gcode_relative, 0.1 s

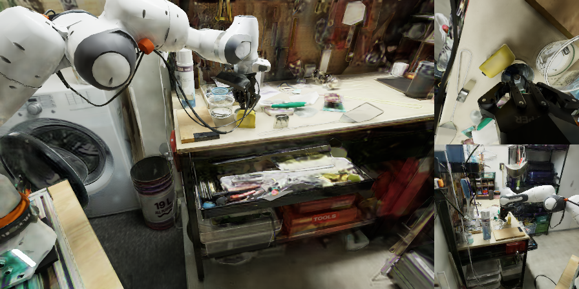R 803 -46 34, 10 2 -99, 2 100 2, 25. Camera 164 -584 413, 55 62 -55, 74 -67 -2

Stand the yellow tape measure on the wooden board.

G91 G1 X0.4 Y-0.1 Z0.2
